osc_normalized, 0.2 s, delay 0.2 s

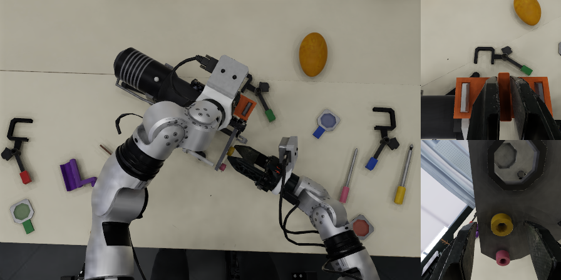R 304 -34 105, 49 87 2, 63 -33 -71, 40. L 398 -19 203, 62 -34 -71, -48 -88 0, 10. Camera 144 13 840, 25 1 -97, 3 -100 0

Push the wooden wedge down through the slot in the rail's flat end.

[0.000, -0.002, -0.009, -0.017, 0.003, 0.000, -0.03, -0.001, 0.002, 0.002, 0.000, 0.000, 0.000, 0.21]
